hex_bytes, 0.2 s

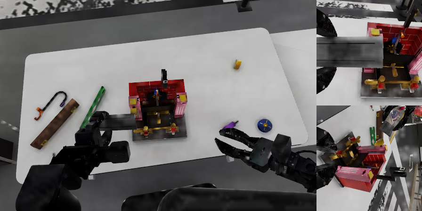R 203 710 161, -74 47 49, 55 -1 84, 22. L -175 725 212, 13 74 66, 11 65 -75, 58. Camera 925, 0 93 36, 100 0 0

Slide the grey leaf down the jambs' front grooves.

800800800800800800C7896D6D67F09AC83786DD44
